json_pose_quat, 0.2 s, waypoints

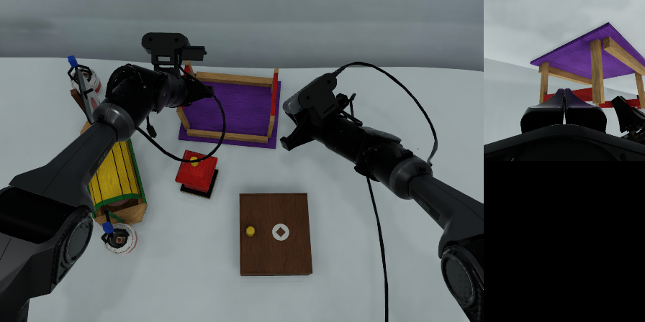R 544 -54 85, 60 55 -58, -68 74 0, 0. L 580 153 72, 50 -11 -86, 5 99 -10, 8. Camera 163 18 791, 36 2 -93, 6 -100 0
{"right": {"position": [0.544, -0.054, 0.085], "rotation": [0.429, -0.323, 0.827, 0.166], "gripper": 0.000}, "left": {"position": [0.580, 0.153, 0.072], "rotation": [0.257, 0.009, 0.965, -0.056], "gripper": 0.008}}

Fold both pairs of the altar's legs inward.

{"right": {"position": [0.544, -0.040, 0.072], "rotation": [0.432, -0.324, 0.825, 0.167]}, "left": {"gripper": 0.000}}
